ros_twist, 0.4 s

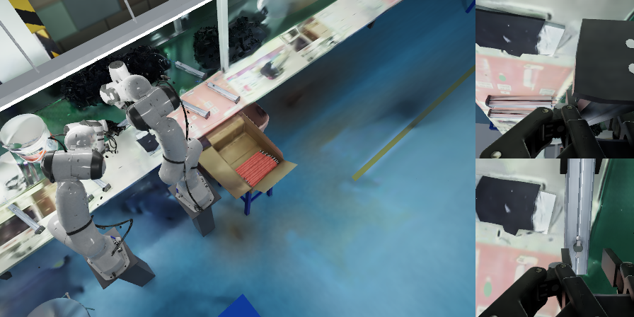R 528 -273 184, -1 7 -100, 98 19 1, 39. L 504 -173 136, 14 -71 -69, 98 19 0, 32. Camera -677 -28 1675, 34 -30 -89, -64 -76 1

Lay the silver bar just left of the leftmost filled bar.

right_twist: {linear: {x: -0.019, y: 0.095, z: -0.021}, angular: {x: 0.01, y: 0.00, z: 0.00}}
right_gripper: {position: 0.058}
left_twist: {linear: {x: 0.000, y: 0.000, z: -0.001}, angular: {x: 0.00, y: 0.00, z: 0.00}}
left_gripper: {position: 0.000}
